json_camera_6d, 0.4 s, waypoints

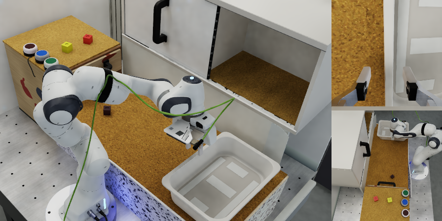R 114 155 1598, 6 84 54, 71 34 -61, 52. Camera 1254, 5 -77 -64
{"arm": {"position": [0.114, 0.155, 1.598], "rotation": [0.699, -0.426, 0.574, 0.712, 0.343, -0.613], "gripper": 0.052}}

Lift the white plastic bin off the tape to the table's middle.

{"arm": {"position": [0.123, 0.210, 1.630], "rotation": [0.699, -0.430, 0.571, 0.711, 0.332, -0.620], "gripper": 0.052}}
